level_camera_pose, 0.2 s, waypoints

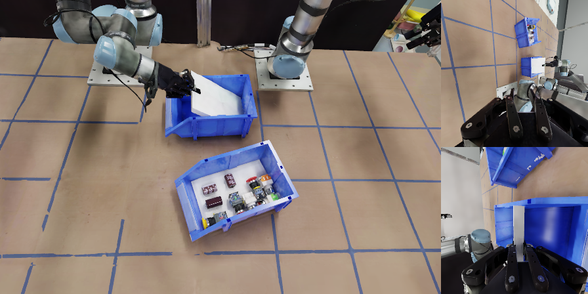R -48 648 578, 80 60 8, -60 80 -6, 16. L 577 426 613, -71 71 -1, -71 -71 -1, 40. Camera 807, 5 87 49, 100 -6 0
R488662395580560508440580494016 L644606403429571499429429499040

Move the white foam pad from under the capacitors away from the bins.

R487660394580560508440580494002
